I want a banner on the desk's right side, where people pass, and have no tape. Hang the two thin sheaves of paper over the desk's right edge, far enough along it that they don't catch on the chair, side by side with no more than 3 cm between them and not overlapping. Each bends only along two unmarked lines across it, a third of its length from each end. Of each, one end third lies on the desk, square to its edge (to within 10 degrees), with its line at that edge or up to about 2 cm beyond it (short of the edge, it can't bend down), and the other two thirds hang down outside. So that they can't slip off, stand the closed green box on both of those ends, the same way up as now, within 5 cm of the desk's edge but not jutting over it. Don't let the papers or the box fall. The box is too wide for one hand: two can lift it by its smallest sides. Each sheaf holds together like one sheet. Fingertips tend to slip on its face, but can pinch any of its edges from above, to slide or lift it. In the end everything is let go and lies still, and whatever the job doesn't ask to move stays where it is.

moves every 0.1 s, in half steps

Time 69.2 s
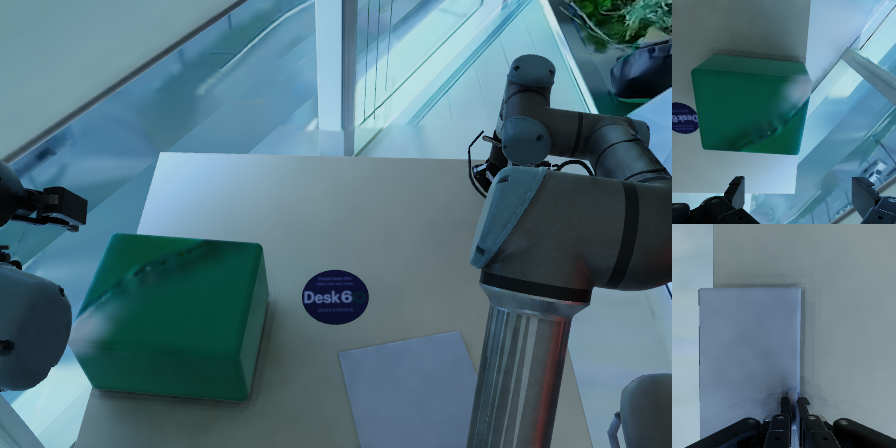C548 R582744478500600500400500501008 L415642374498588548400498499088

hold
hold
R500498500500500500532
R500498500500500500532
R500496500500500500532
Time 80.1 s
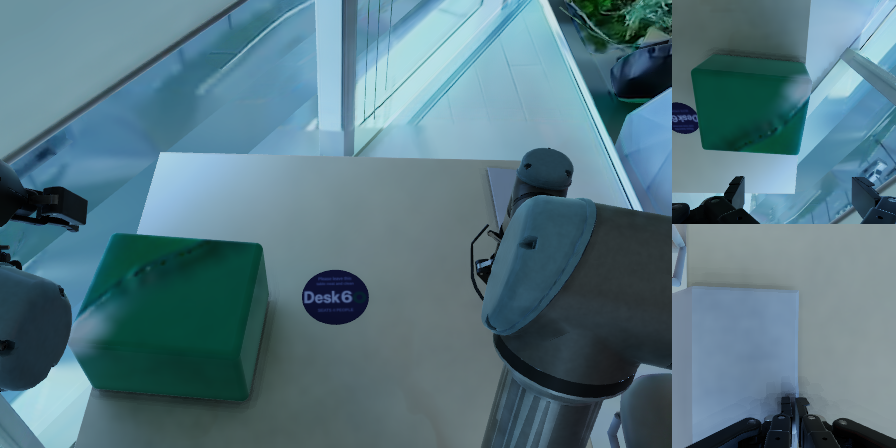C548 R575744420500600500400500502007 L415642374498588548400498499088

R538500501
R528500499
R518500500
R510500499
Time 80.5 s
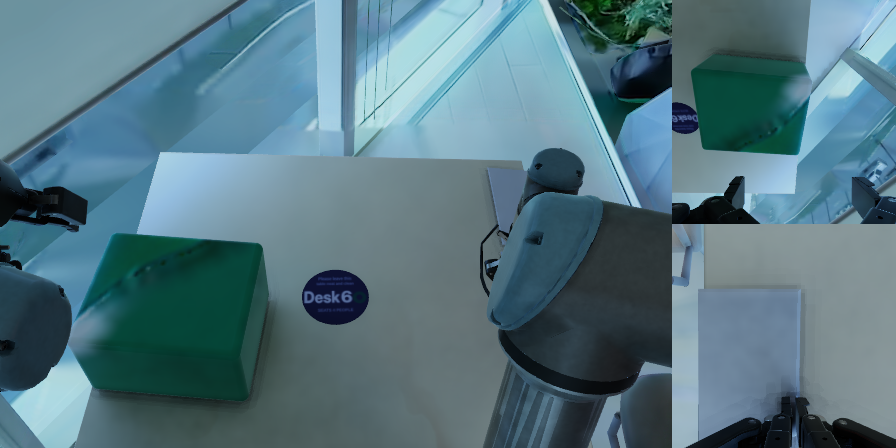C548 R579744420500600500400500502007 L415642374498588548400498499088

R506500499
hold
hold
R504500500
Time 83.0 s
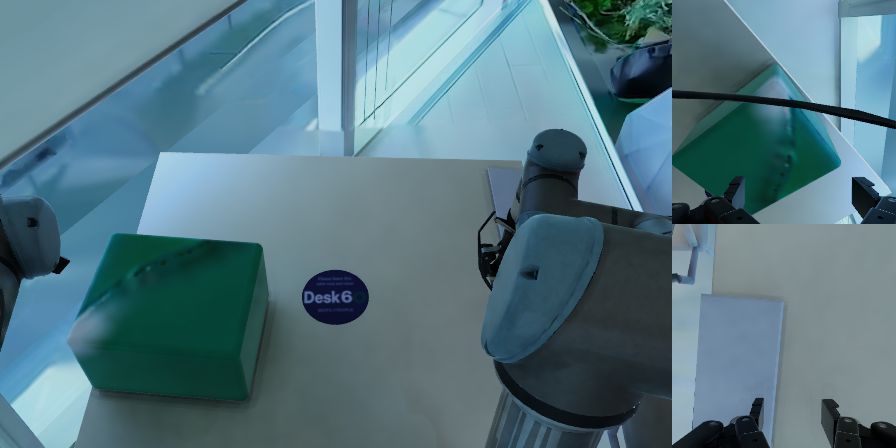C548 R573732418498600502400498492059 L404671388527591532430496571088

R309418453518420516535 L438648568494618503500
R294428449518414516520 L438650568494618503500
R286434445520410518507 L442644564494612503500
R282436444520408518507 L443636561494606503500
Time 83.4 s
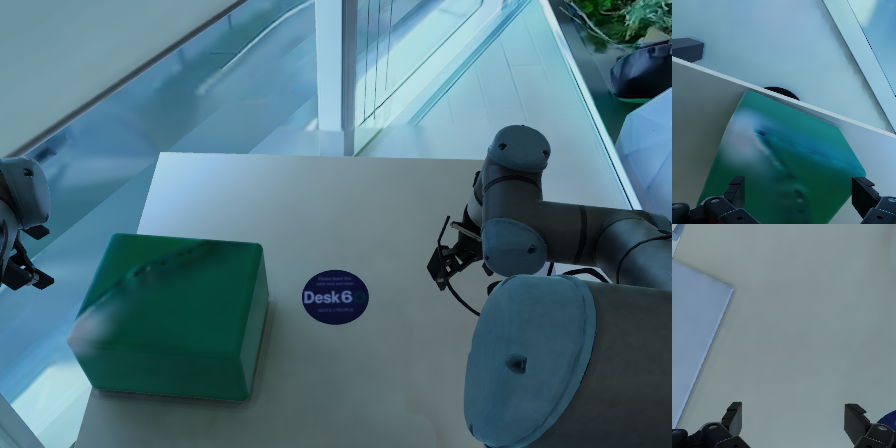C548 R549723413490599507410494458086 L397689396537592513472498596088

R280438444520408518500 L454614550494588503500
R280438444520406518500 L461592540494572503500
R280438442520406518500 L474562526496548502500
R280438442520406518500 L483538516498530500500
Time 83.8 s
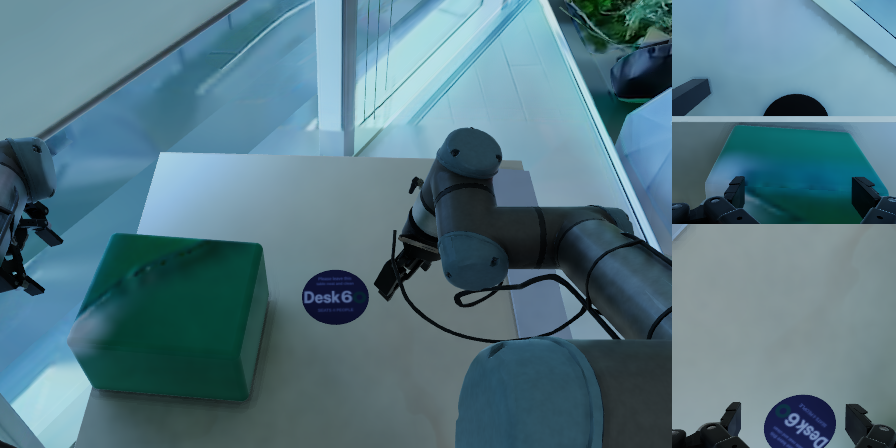C548 R523716406479597509433492426087 L392701401538593499503500600088

R280436444522408518500 L491520509498516500500
R280436444522408518500 L494510505500508500500
R296440446520414516500 L496504502
R311444451518420516500 L498502502
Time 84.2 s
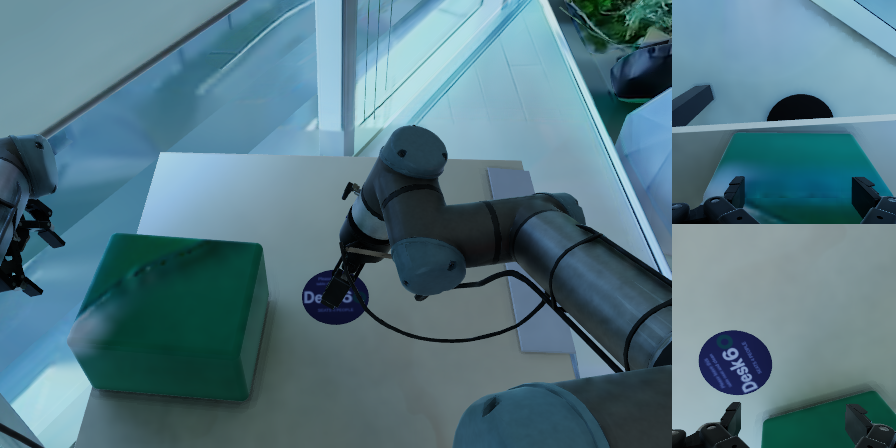C548 R497708400469595507466496406087 L392702402538593497508500600088

R348456460513436513500
R378466467511448511500
R420478477507466507500
R451486486504478504500
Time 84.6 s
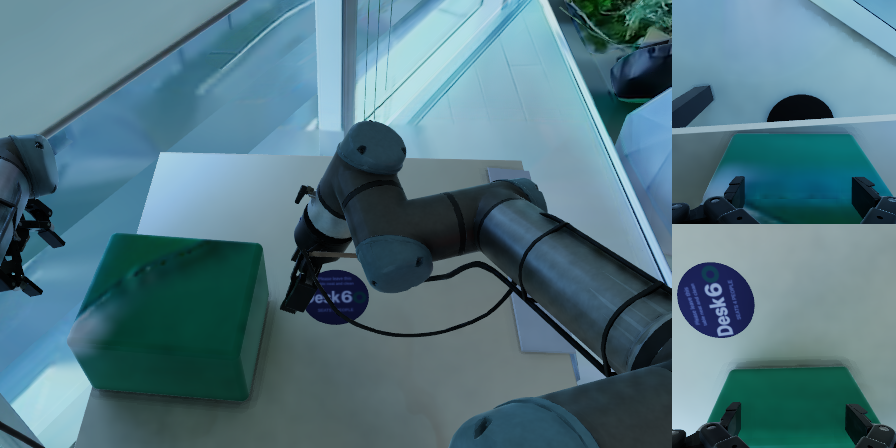C548 R482704396464593504487499401087 L392703402537593497509500600088

R473492492502488502500
R486496497502494502500
R492498499
R496498500
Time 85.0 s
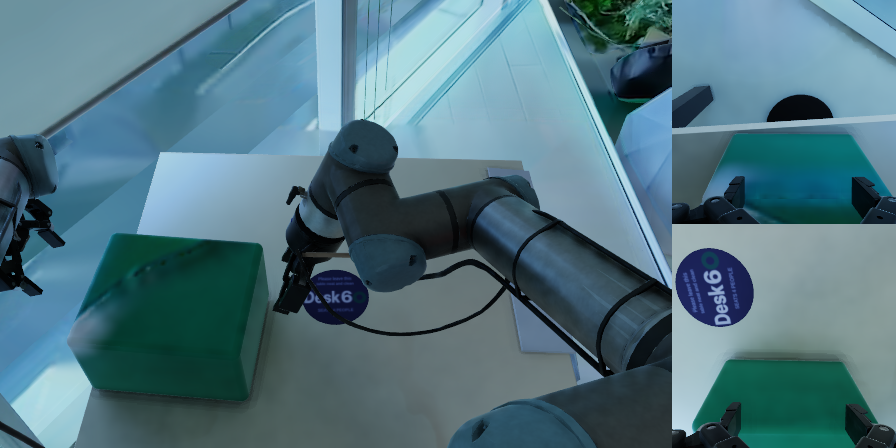C548 R479703395463593503492500400087 L392703402537593497509500600088

hold
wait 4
R498528500 L504526500
R494552503 L508552501
R487592507 L514592505
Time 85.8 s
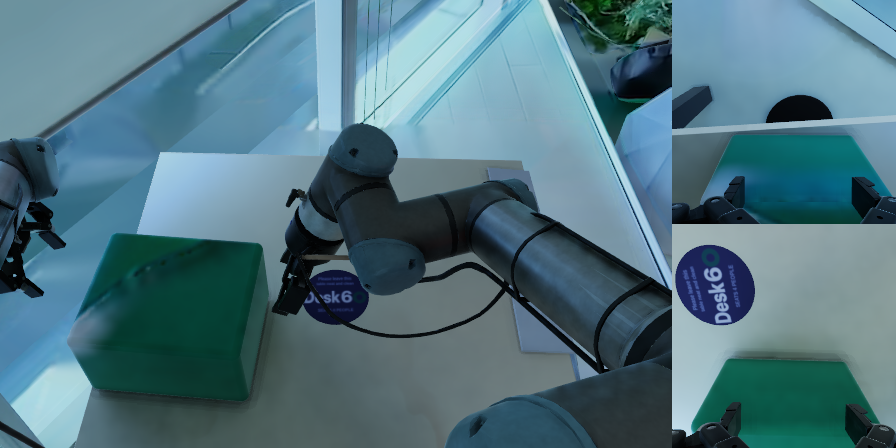C548 R478705395462593503492500400087 L392705402537593497508499600088

R481622510 L521624506
R467618509 L535620505
R455604508 L549606504
R450572507 L550574499
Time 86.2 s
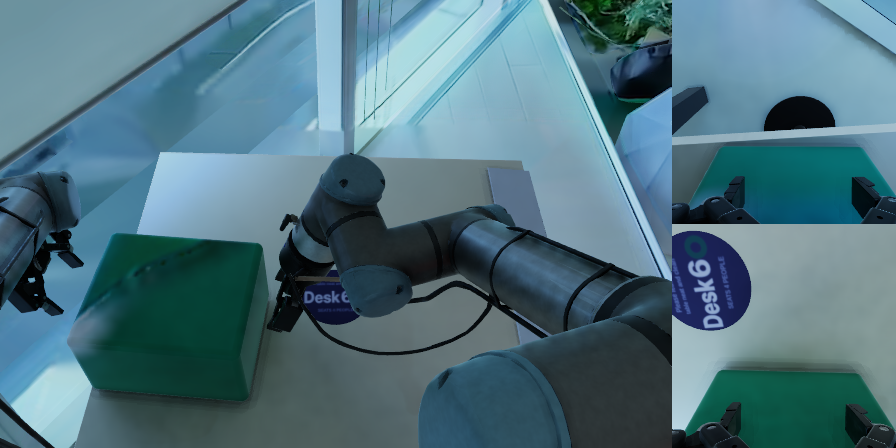C548 R475719397462593503492500400087 L395718403537593497508499600088

R452544504 L550546497
R456524504 L544526498
R462510505 L540514496
R472504505 L528508497
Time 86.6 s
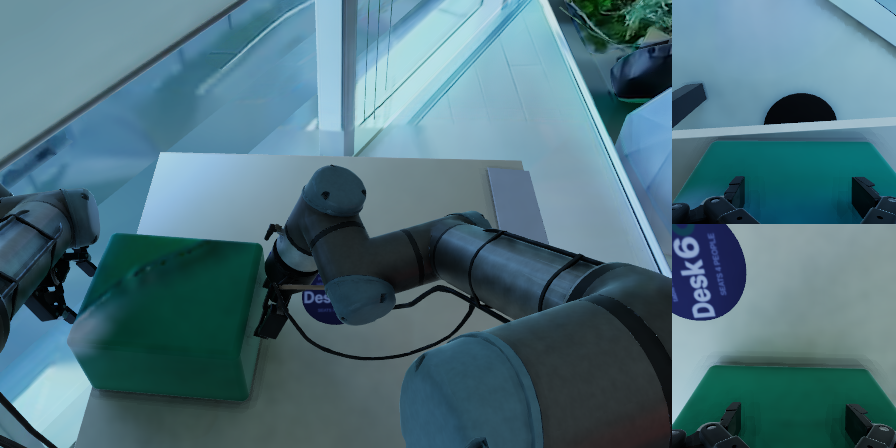C548 R470723397462593503492500400087 L400722403537593497508500600088

R482502504 L518502498
R490500503 L512502499
R494500503 L506500499
R496498500 L506500501
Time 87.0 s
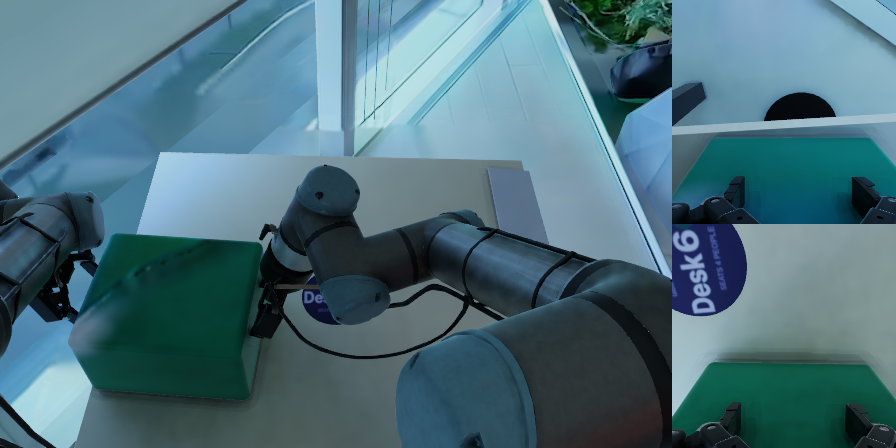C548 R468723397463593503492500400087 L402723403537593497508500600088

R496498500 L506500499
R496498500 L506500499
R496498500 L506500499
R496498500 L506500499
R496498500 L506500499
R496498498 L506500499
R496498498 L506500499
R496498498 L506500499
R496498498 L508500499
R494498499 L508500499
R494480499 L508482499
R494462499 L508464499
R494450499 L508454499
R494438501 L508446501
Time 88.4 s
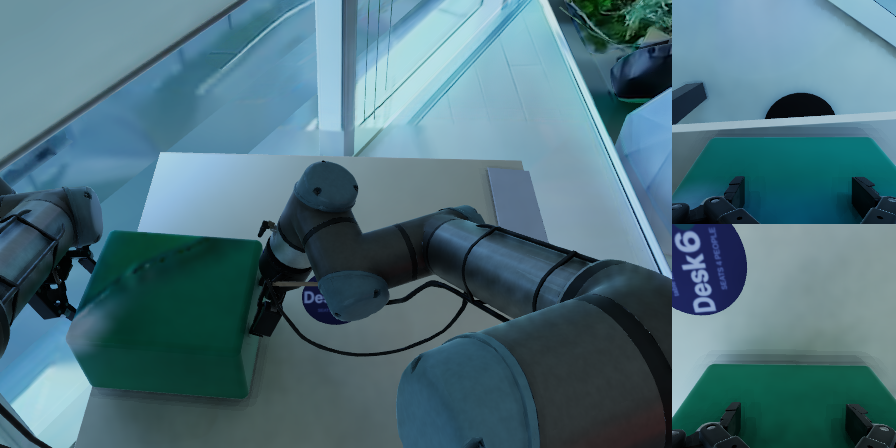C548 R468721397463593503492500400087 L402720403537593497508500600088

R494450501 L508458501
R494462501 L508472501
R494474501 L508484501
R494482501 L508490501
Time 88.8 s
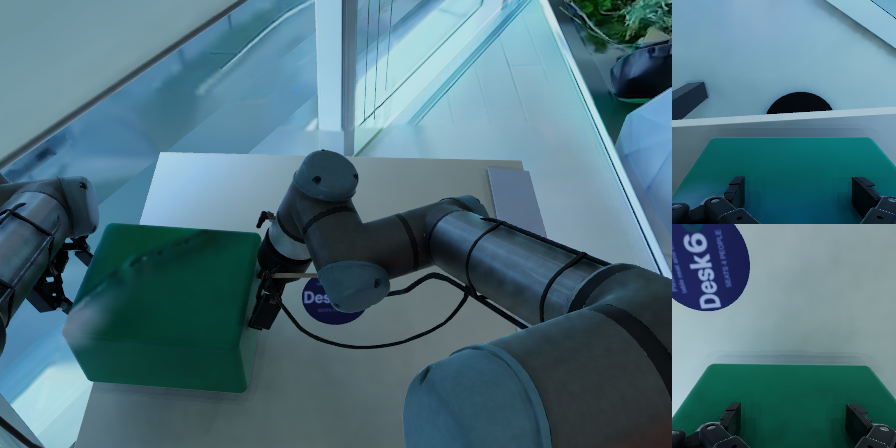C548 R468717397463593503492500400087 L402716403537593497508500600088

R494486501 L508494501
R494490501 L508496501
R494490501 L508498501
R494490501 L508498501
R494490501 L508498501
R494490501 L508498501
R494490501 L508498501
R494490501 L510498501
R494492501 L510498501
R494492501 L510498501
R494492501 L508498501
R519490510 L535498511
R546490520 L560498519
R594490540 L608498536
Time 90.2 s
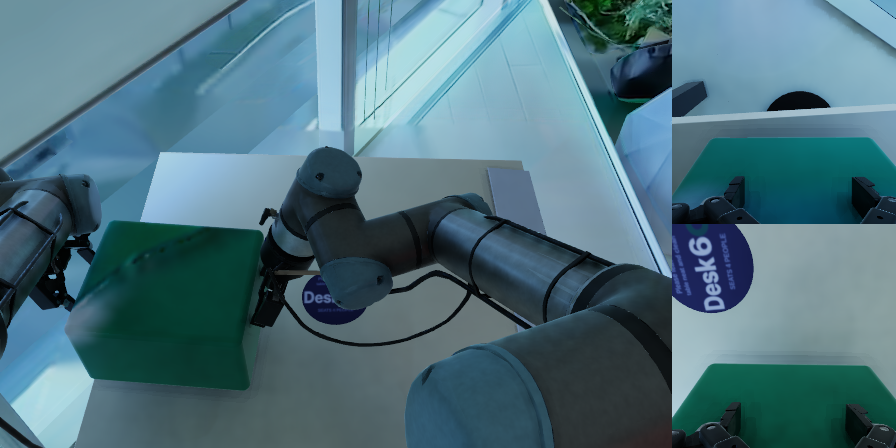C548 R470716398463593503492500400087 L404715404537593497508500600088

R636492554 L649498551498498498500
R667492567500498500500 L680500562
R684492575 L699498568
R694490579500496502500 L709500571500496498500
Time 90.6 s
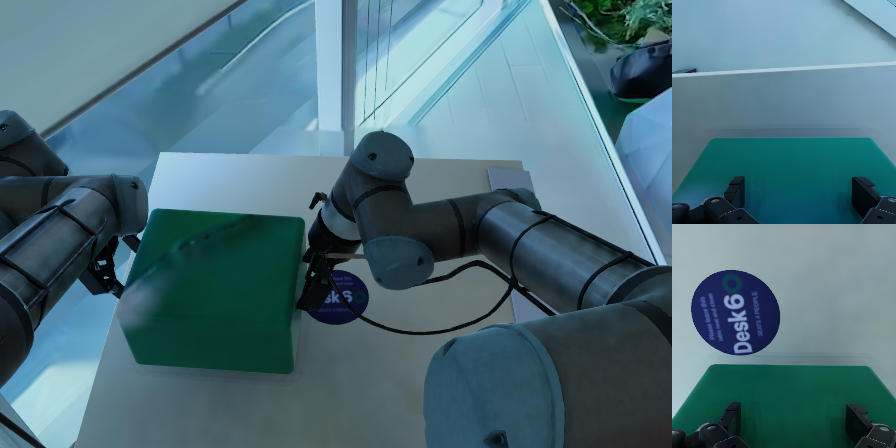C548 R489716406464593503492500400087 L422715411536593497507500600088

R698490580 L714498573
R700490580 L718498574
R702490580500496502500 L718496574
R702490580 L718496576500498498500
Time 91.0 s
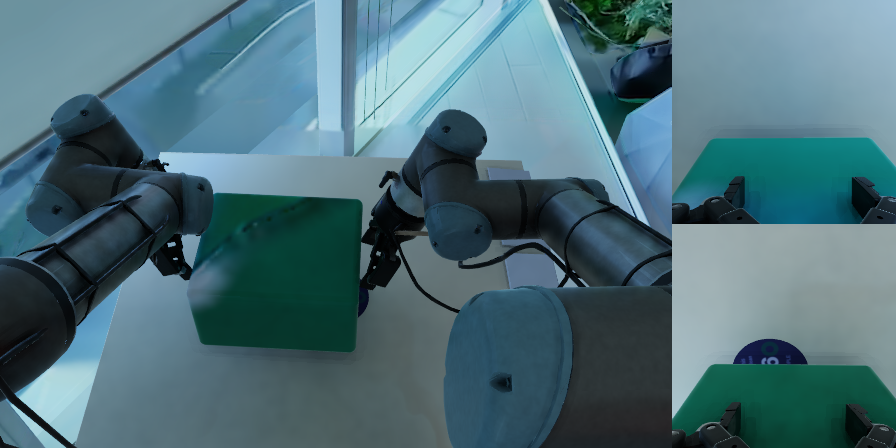C548 R514716416464593502494500400087 L447715420537593498506500600088

R702492582 L718498576
R702494582500496502500 L718498576
R702494582 L718498574500498498500
R704494582 L720498574
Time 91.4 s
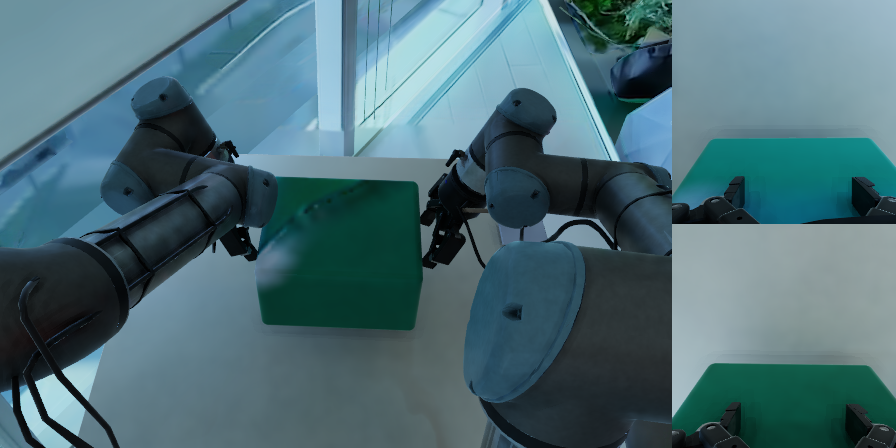C548 R535715425464593502495500400087 L469714428537593498505500600088

R704494580500496502500 L720498574500496498500
R704494580 L720498574
R704494580 L720498574
R702496580 L718496574
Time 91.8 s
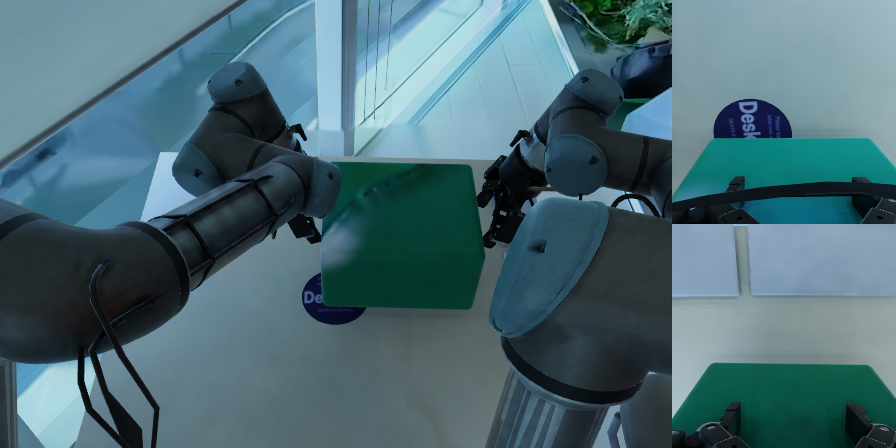C548 R563714436463593501496500400087 L497714439537593499503500600088

R702496580500496502500 L718496574500498498500
R683502572 L699504566
R665510565 L680510560
R621528547 L636528542
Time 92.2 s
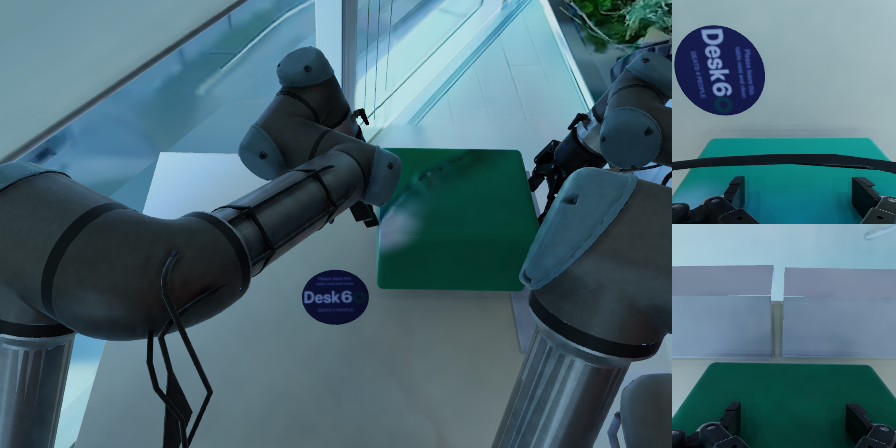C548 R586715446463593501497500400087 L520714447537593499502500600088

R583544533 L599544529
R548548518 L562550516
R523546508 L539548508
R510534503 L524534504
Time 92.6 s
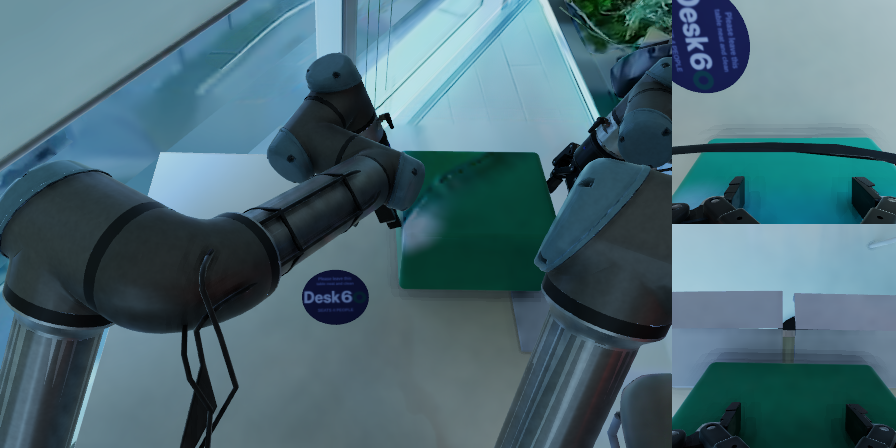C548 R594720449463593501498500400087 L528720450537593499502500600088

R502522502 L516522501
R498514498 L514512499
R496506498 L512508497
R496504496 L510506497
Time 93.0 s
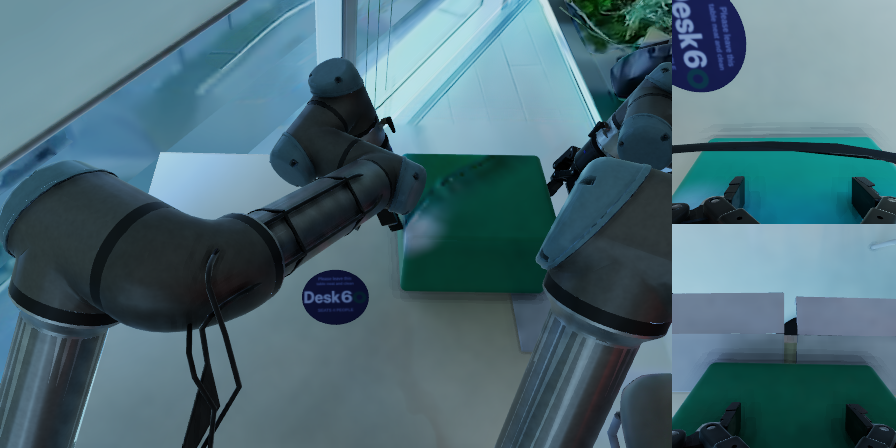C548 R595722449463593501498500400087 L529721450537593500502500600088

R494502497 L510504497
R494502497 L510504497
R494500497 L510502497
R494500497 L510502497
R494500499 L510502497
R494500499 L510502497
R494500499 L510502497
R494500499 L510502497
R494500497 L510502497
R494500499 L510502497
R494500499 L510502497
R510498497 L494500497
R526496498 L478500498
R540484496 L464486497
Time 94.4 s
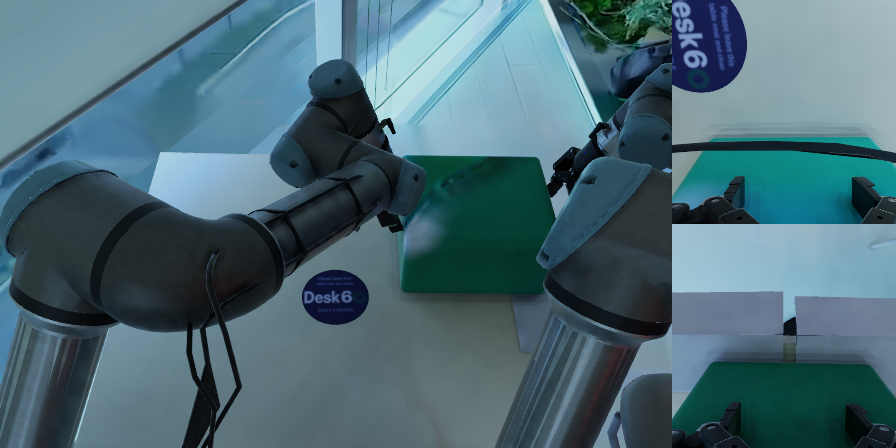C548 R595722449463593501498500400087 L529722450537593499502500600088

R552472497 L450472501
R552438497 L450438501
R546408498 L456408500
R540386496 L462388499
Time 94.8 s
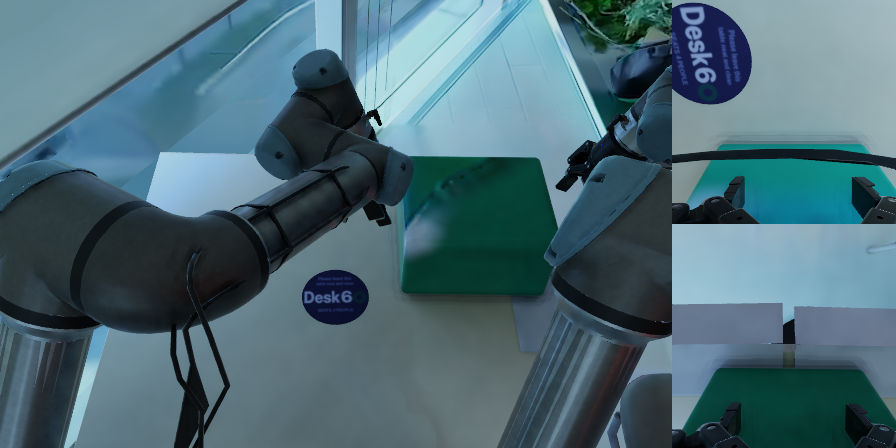C548 R601717449462593501498500400087 L522716450537593499502500600088

R534368497 L468372501
R528382497 L474386502
R524398498 L480402502
R516428497 L486432501
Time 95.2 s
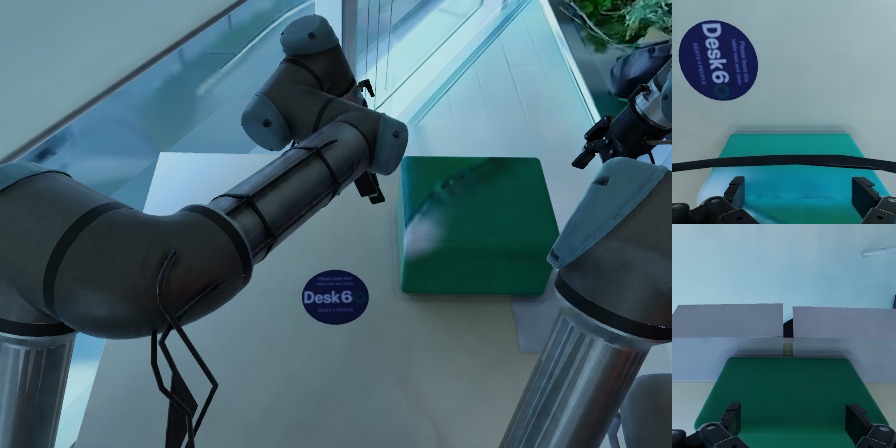C548 R605703449462593501498500400087 L519702450537593499502500600088

R512454497 L492458501
R508472497 L496476500
R504484498 L498486500
R504490498 L498492500
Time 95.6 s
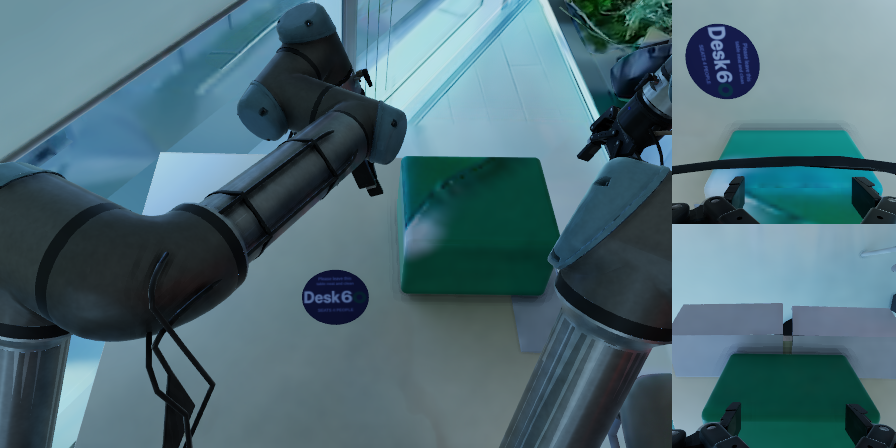C548 R605699449462593501498500400087 L518699450537593499502500600088

R504492498 L500494502
R502494498 L500496502
R502496498
hold
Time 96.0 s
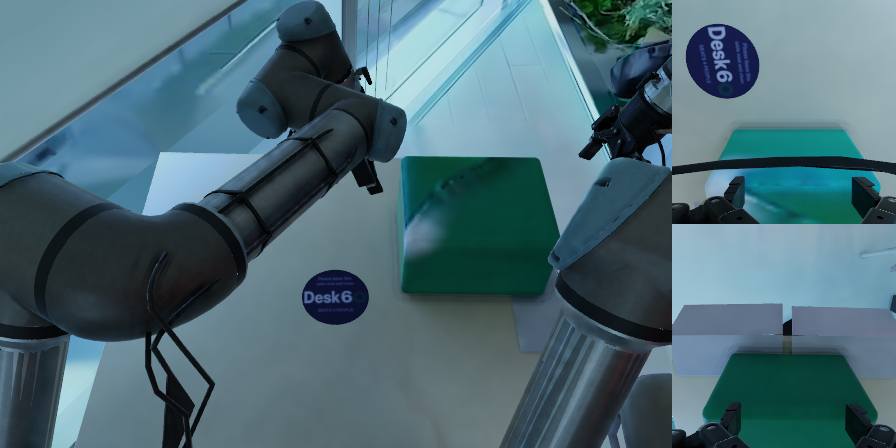C548 R606698448462593501498500400087 L518698450538593499502500600088

hold
hold
hold
hold
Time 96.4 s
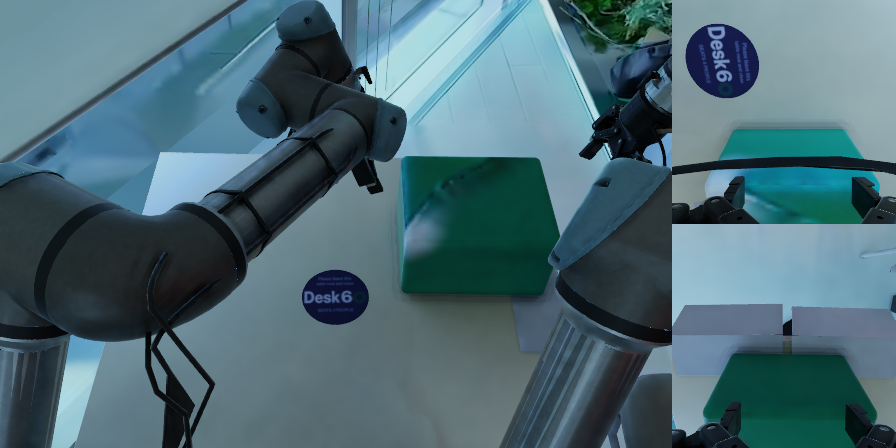C548 R606698448463593501498500400087 L518698450538593499502500600088

hold
hold
hold
hold
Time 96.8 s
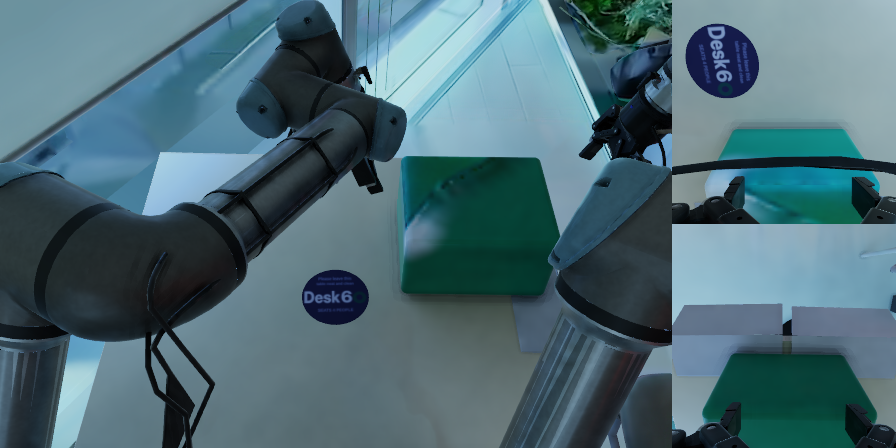C548 R606698448463593501498500400087 L518698450538593499502500600088

hold
hold
hold
hold
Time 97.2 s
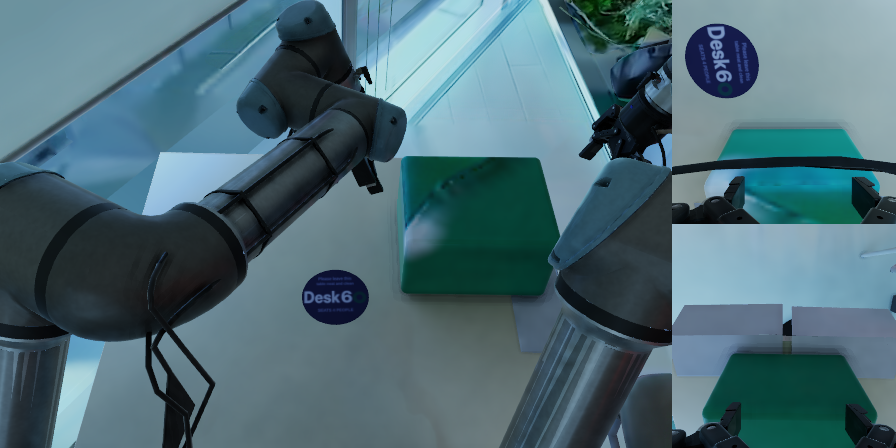C548 R606698448463593501498500400087 L519698450538593499502500600088

done
